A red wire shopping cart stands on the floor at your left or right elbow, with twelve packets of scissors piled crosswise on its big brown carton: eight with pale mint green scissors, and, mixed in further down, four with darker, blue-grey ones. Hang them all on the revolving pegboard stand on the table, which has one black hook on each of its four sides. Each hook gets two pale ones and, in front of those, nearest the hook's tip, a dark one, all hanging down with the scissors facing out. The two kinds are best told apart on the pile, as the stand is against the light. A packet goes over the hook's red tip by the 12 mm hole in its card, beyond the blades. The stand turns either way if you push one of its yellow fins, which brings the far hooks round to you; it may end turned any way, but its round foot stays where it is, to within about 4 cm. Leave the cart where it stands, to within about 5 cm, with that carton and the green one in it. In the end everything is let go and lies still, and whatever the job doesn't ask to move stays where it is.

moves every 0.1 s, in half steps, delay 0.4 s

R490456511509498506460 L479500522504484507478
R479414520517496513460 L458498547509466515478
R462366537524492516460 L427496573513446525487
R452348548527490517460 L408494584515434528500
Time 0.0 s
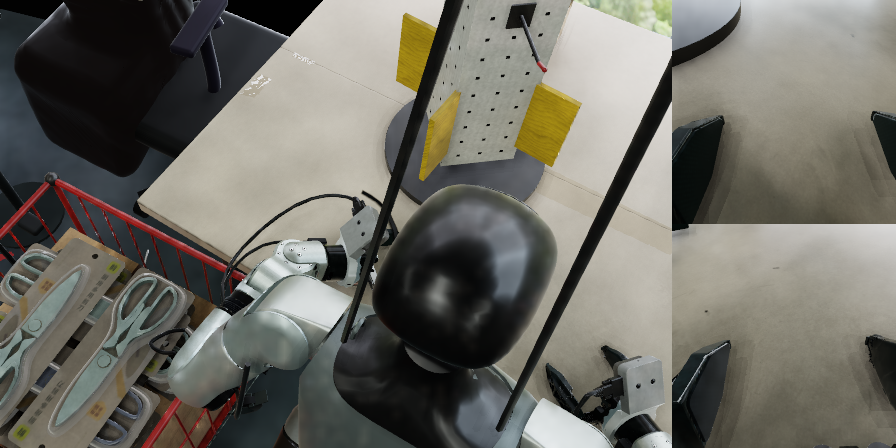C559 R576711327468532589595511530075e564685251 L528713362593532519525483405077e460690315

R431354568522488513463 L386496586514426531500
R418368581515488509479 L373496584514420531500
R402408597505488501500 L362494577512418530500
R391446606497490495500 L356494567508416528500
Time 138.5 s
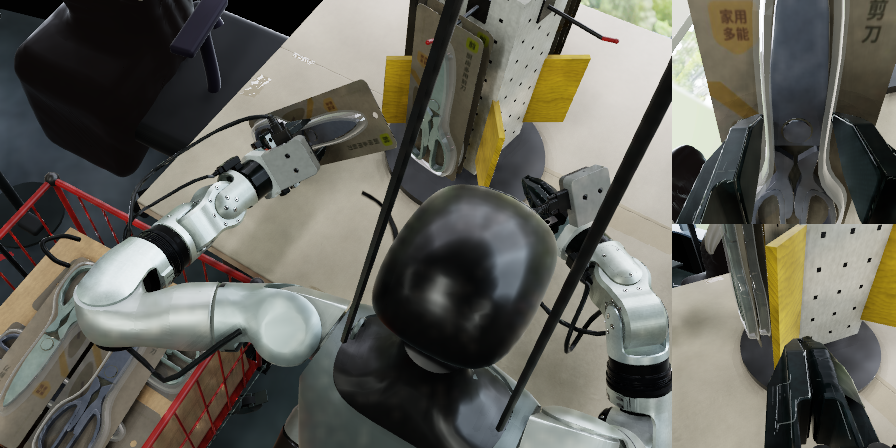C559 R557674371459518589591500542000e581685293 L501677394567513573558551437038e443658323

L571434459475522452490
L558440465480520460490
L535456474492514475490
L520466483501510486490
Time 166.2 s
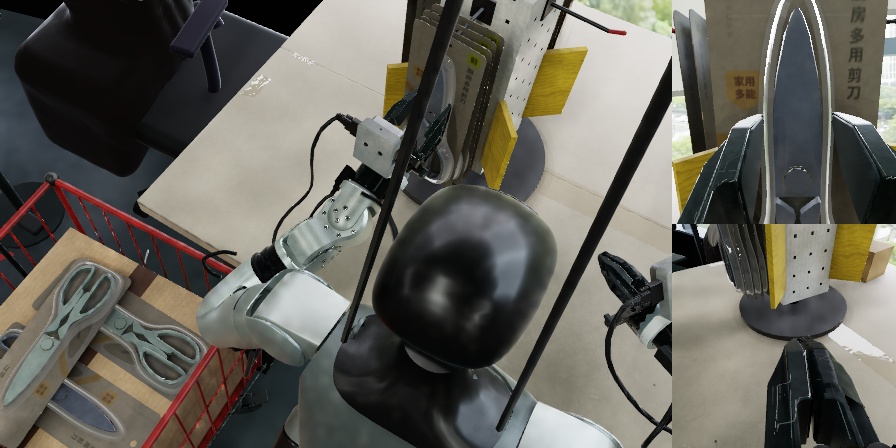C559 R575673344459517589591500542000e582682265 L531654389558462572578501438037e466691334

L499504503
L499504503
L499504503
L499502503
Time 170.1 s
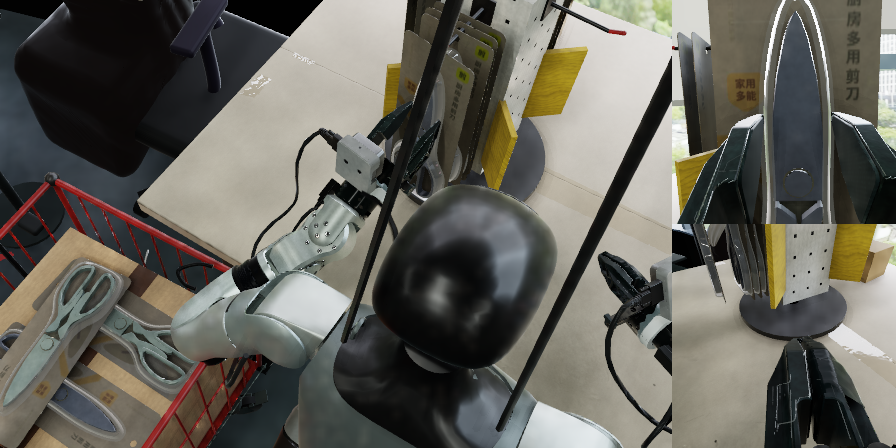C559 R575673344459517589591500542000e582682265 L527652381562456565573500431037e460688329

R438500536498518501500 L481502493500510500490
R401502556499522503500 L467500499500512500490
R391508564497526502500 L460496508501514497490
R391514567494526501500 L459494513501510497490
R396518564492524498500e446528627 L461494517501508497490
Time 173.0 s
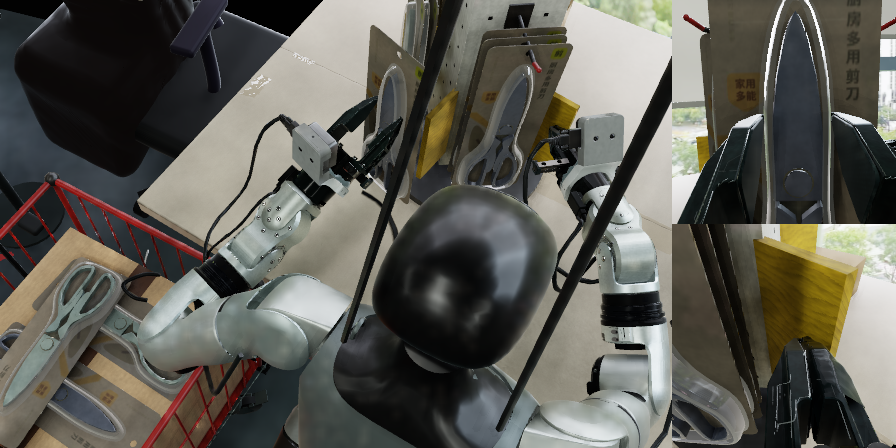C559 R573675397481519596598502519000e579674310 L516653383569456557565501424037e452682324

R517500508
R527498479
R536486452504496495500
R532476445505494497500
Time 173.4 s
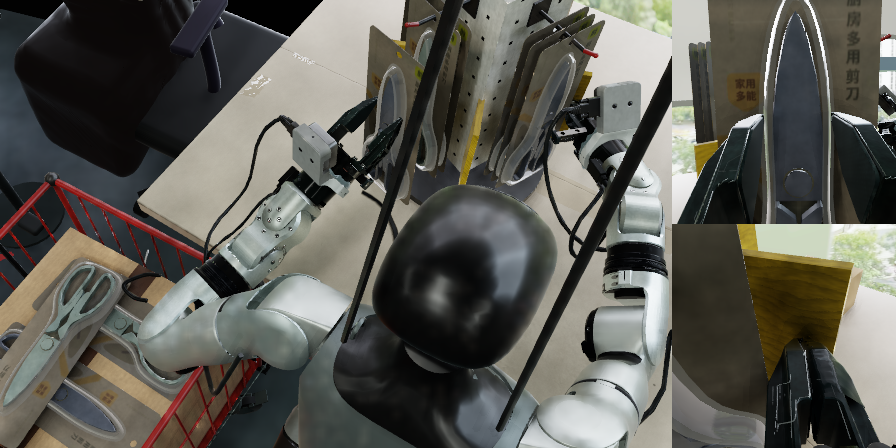C559 R577676406477519596597503523000e578668316 L516653383569456558565501424037e452682324

R522470425506492499500
R512466408506490499500
R467462396506486499500
R425458396509486499500
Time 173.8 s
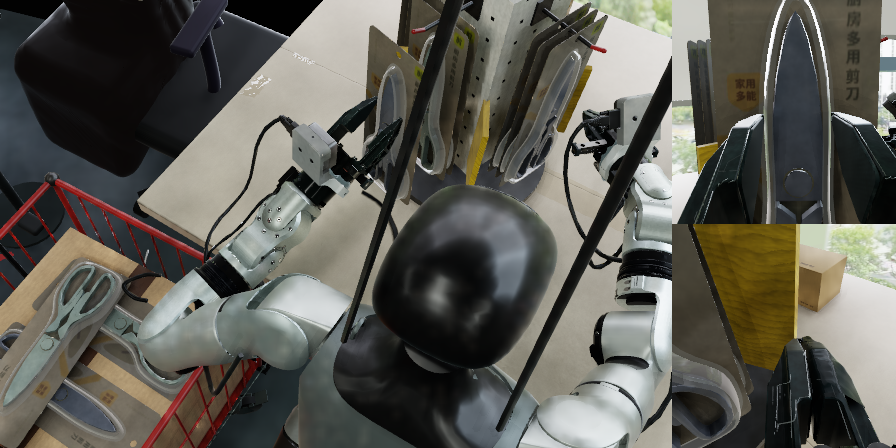C559 R586678399479521596598501521000e581669311 L516653383569456558565501424037e452682324

R385460408509486499500
R371460419509488499500
R365466440509488499500
R365476451506490499500
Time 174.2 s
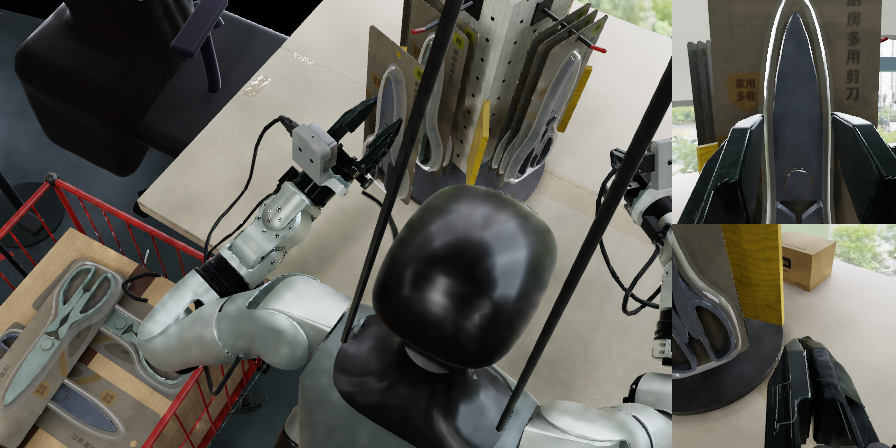C559 R586678381476522595597502524000e587675296 L516653383569456558565501424037e452682324

R377484472504492500500
R394492483502492499500e462530537
R435498493
R469498495
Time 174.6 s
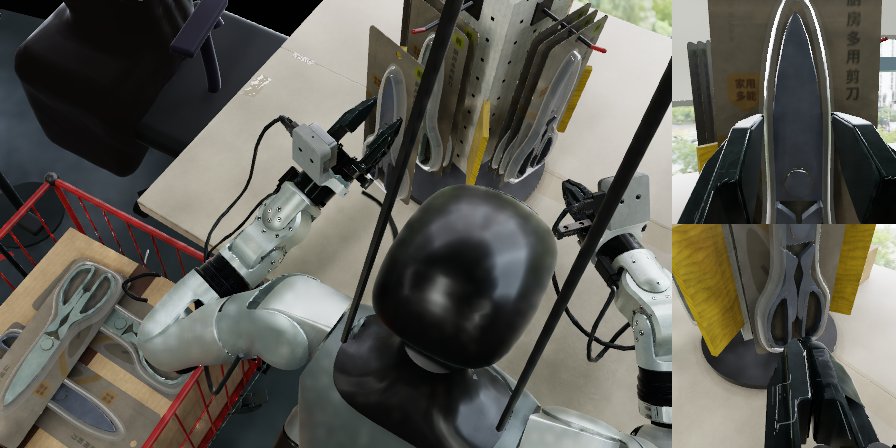C559 R565674369471518594596502529000e585682288 L516653383569456558565501424037e452682324

R492500498
R490496499
R493496500
R493496500
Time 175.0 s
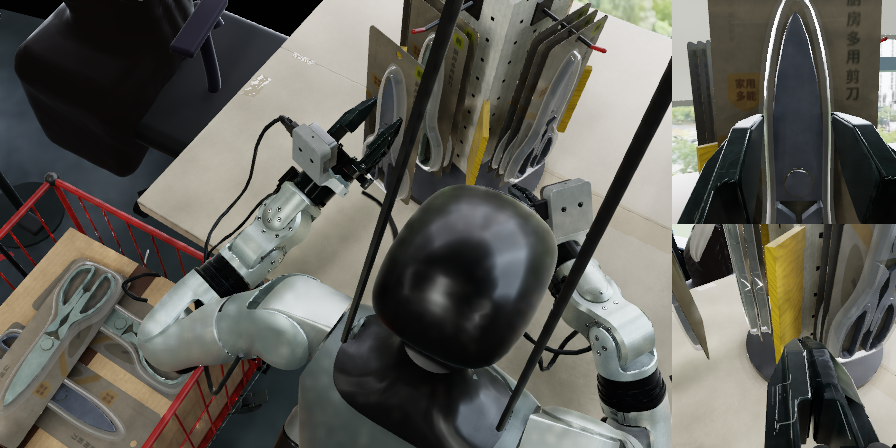C559 R552673367469518593595502531000e580686292 L516653383569456558565501424037e452682324

R493496500
R495498499
hold
hold
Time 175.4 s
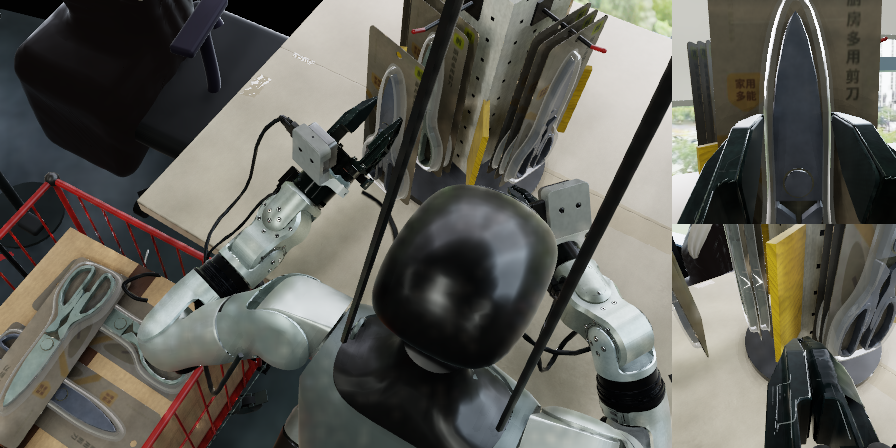C559 R552673367469518593595501531000e580686292 L516653383569456558565501424037e452682324

hold
hold
L503496505
L504492510
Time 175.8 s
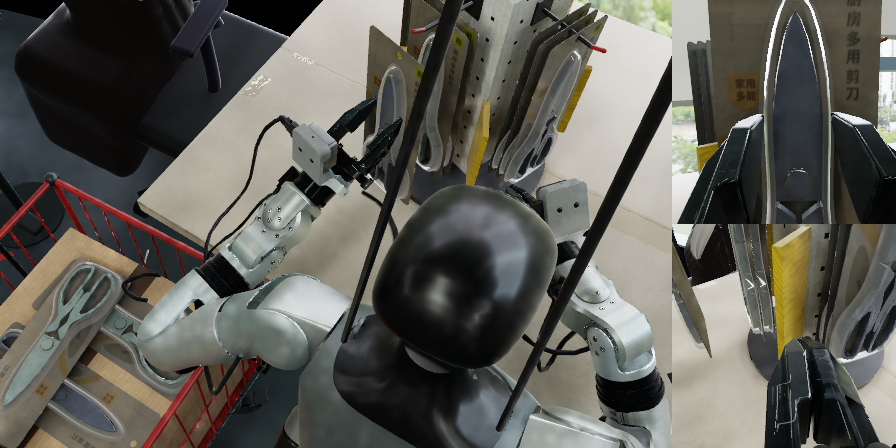C559 R551673367468518593595501532000e580686292 L516653383569456558565501424037e452682324

L504492510
L505494511
L504494514
L505494511
L506498513
L507498515
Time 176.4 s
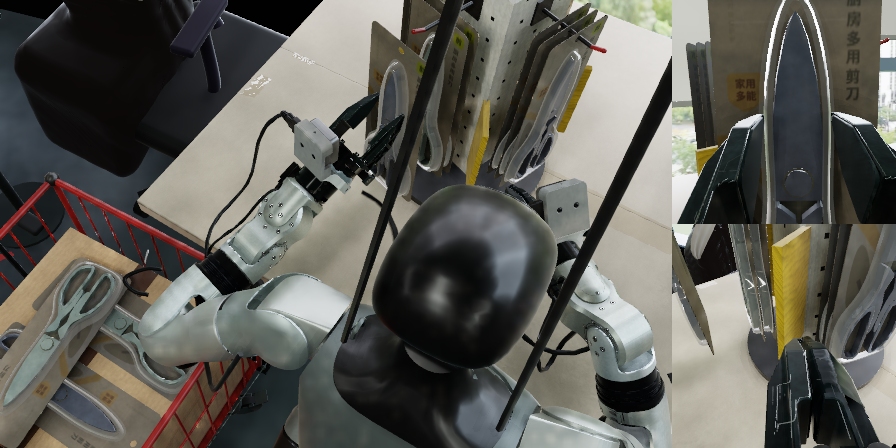C559 R551673367468518593595501532000e580686292 L517652385569456558564501424037e453682326

L506498513
L506502513
L508504514
L507502512
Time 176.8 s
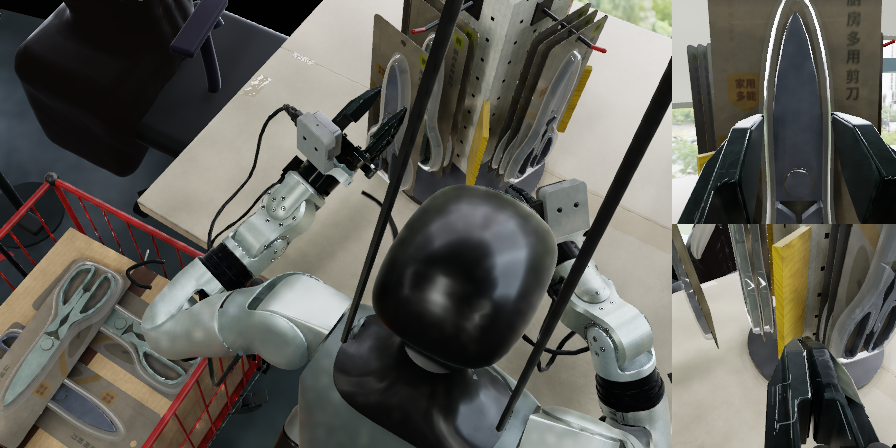C559 R551673367468518593595501532000e580686292 L518651386569455558565501424037e453682328

L507504512
L507504512
L506502510
L506504510
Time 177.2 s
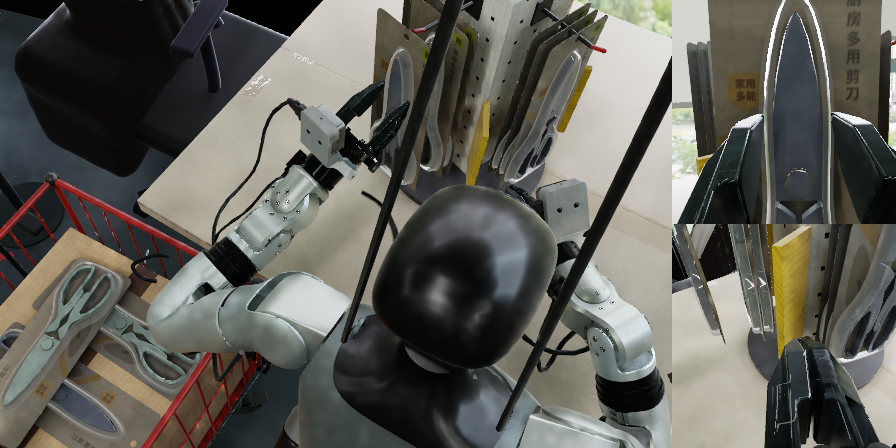C559 R551673367468518593595501532000e580686292 L519652389568456558564500424037e455682330

L509504511
L508502509
L510504508502502499490
L510504508
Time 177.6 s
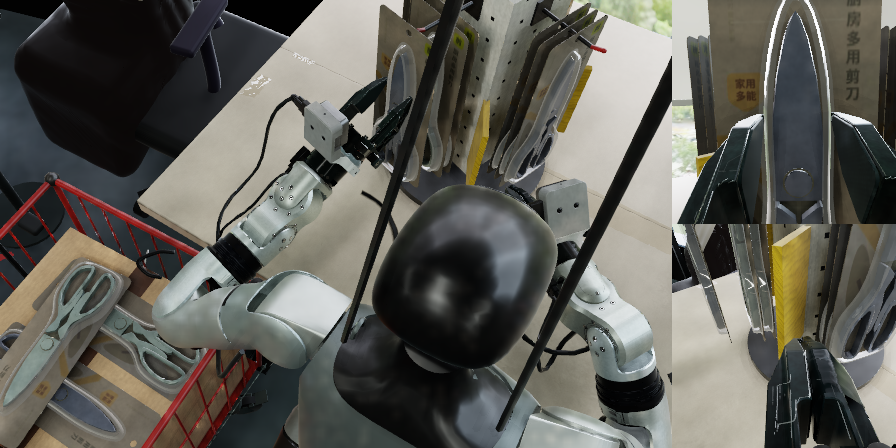C559 R551673367468518593595501532000e580686292 L520653391568456558565499424037e456683331

L509502506
L510500505503502501490
L513502506
L511502507
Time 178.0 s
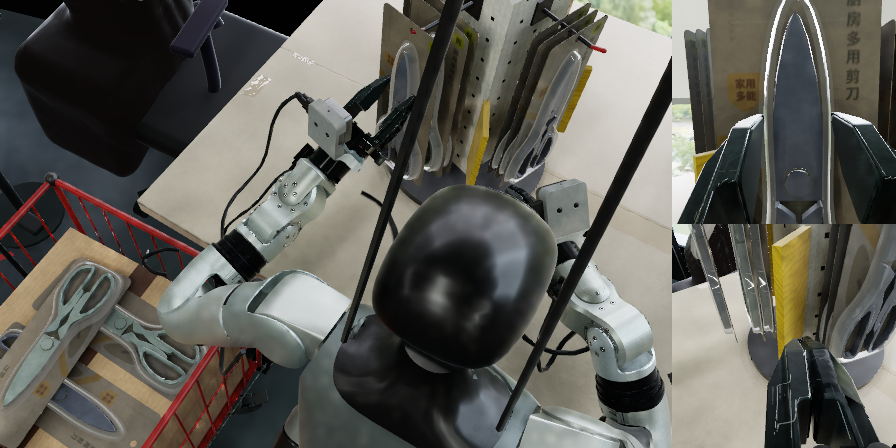C559 R551673367468518593595501532000e580686292 L521654392569456558564498423037e457684333

L511502507503504501490
L513500506
L512500504
L513498506
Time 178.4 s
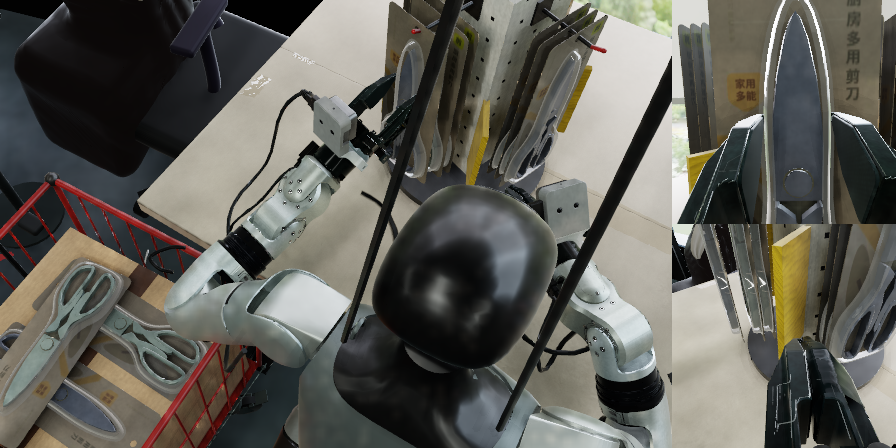C559 R551673367468518593595501532000e580686292 L523654394569456557563499423037e459684334

L513496506503504501490
L510496505
L505498501
L503496501
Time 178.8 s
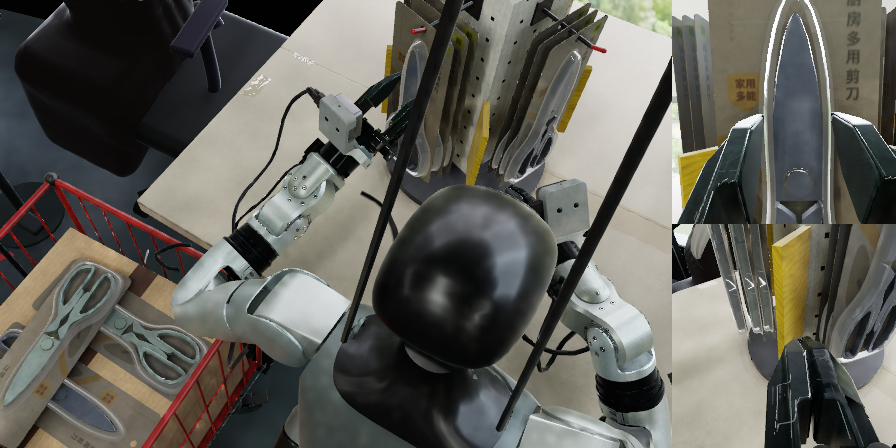C559 R551673367468518593595501532000e580686292 L525655395570456556562499422037e460685336

L502494499
L502494499
L502494499
L502496499
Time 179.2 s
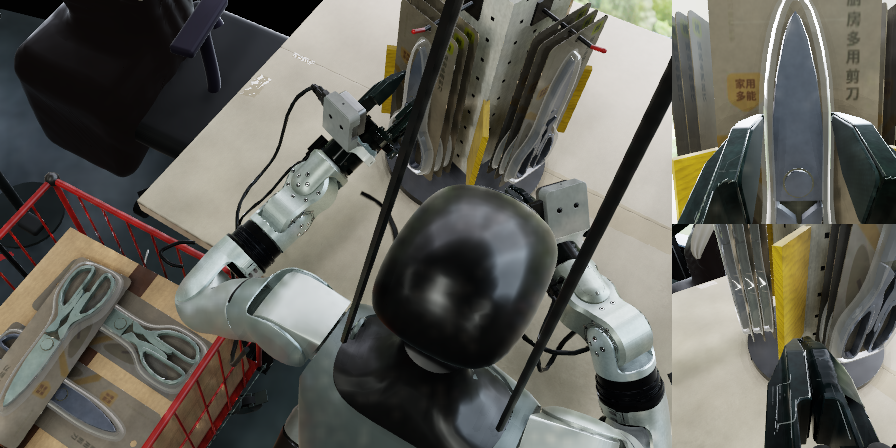C559 R551673367468518593595501532000e580686292 L526655395571456555561500421037e461685337

L500496500
hold
hold
hold
R506504513499490498500 L500498500499500498523
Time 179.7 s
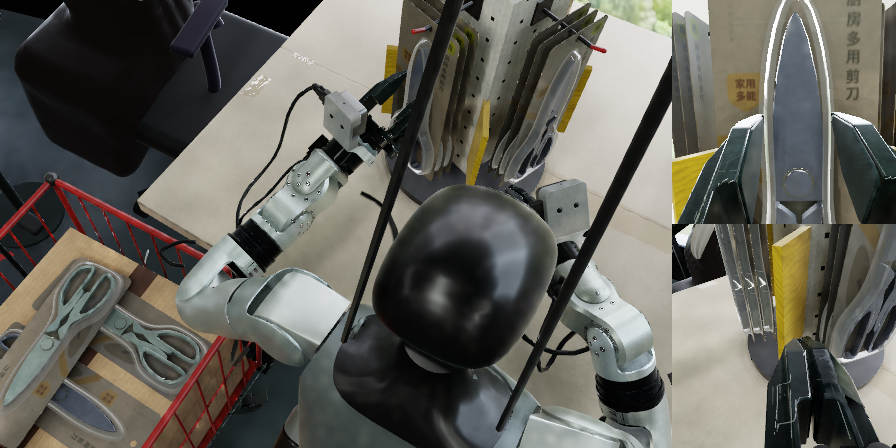C559 R551673367468518593595501532000e581685292 L526655395571456554561500421037e461685337

R511508526499478498500 L500500500499500498523
R509508549499484498500 L473500479500500500520
R500506566502494499500 L443502457
R491504566 L410494456505478490500
R493508561 L395476470514458477500
R489506544 L380474484519436470500
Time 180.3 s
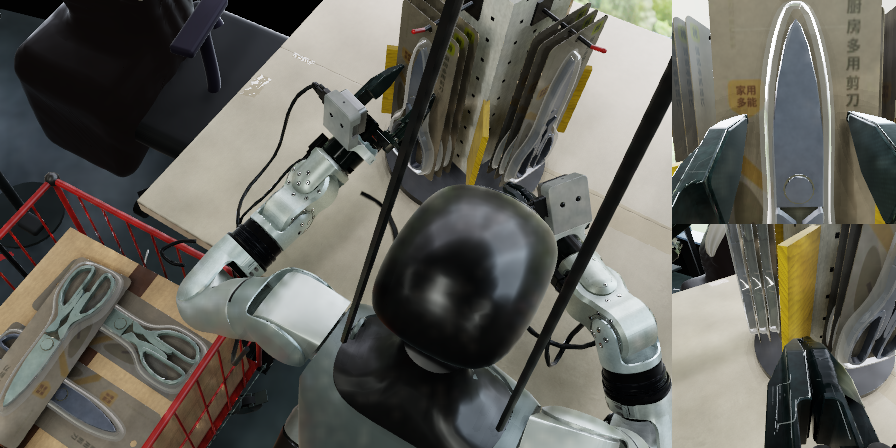C559 R552673370460518590591501541000e581684294 L525655395571456555561500421058e460685334

R484504531499506498500 L374480486520428471500
R475500517499508498500 L372484487517422471500
R469498510500512496500 L376488484516422472500
R451498511500516496500 L381488489514422473500
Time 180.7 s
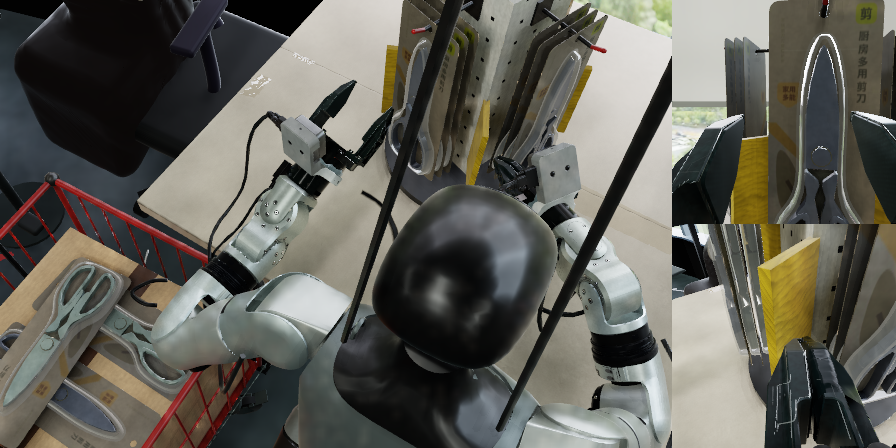C559 R548674381458517589591502542000e579682302 L503654390547445569580494441059e457687321

R430496512501516497500 L384488491513422471500
R421496525501516497500 L388488501512422469500
R422496534501518495500 L389490507508422467500
R437500539501516495500 L391492510504424465500
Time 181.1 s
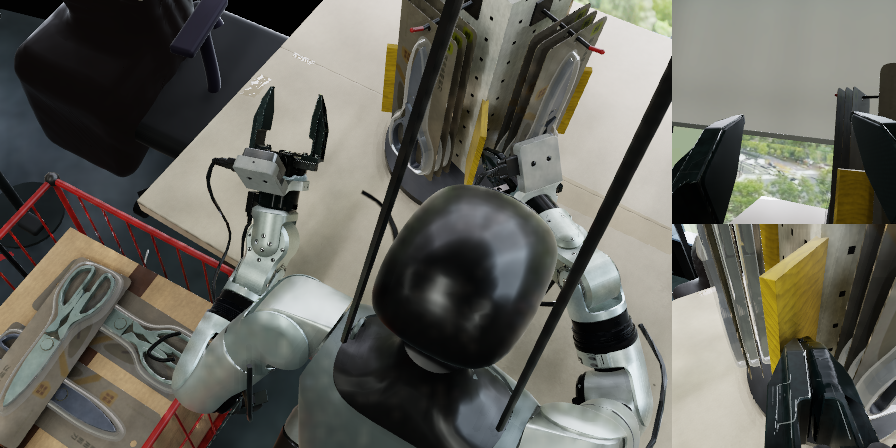C559 R544675383466519592594502535000e574683306 L483651389505435576596481478059e463693315

R452502536501514495500 L392498507500424462500
R486504469501510495500 L393506502497426457500e552500574
R505502401501506495500 L394512495493428455500e545488578
R566508371505486490500 L395520485490432450500
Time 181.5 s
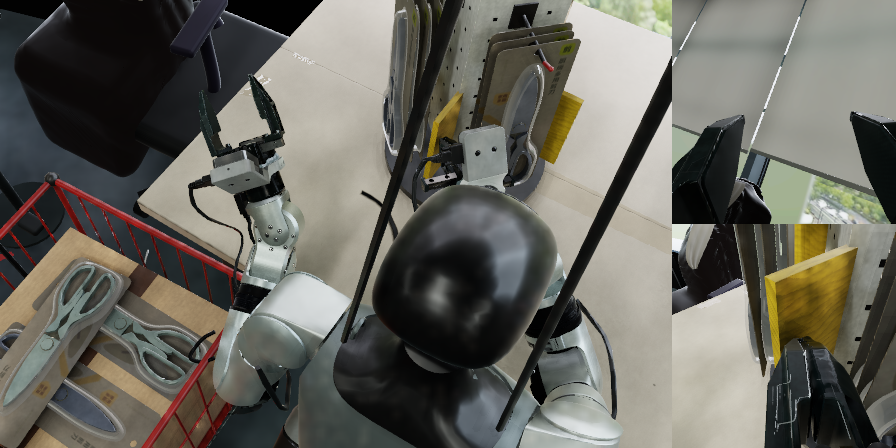C559 R528674389475518595597502526000e563686311 L459646389451434557587456524059e474698323

R613510382510468482500 L395524477488434449500
R664502449510466489500 L393530467487438445500
R657472505511464507500 L392538458487442440500
R671460562509468515500 L393552448486448436500
